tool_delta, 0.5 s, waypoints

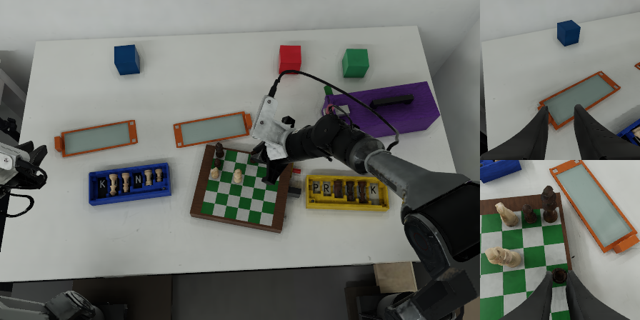R 36 785 322, -53 82 21, 34 -2 94, 12. L -414 737 314, 30 49 82, 94 0 -35, 23. Camera 853, 0 93 37, 100 0 0

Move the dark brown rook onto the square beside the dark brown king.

R504500496499501500488 L500500500500500500501
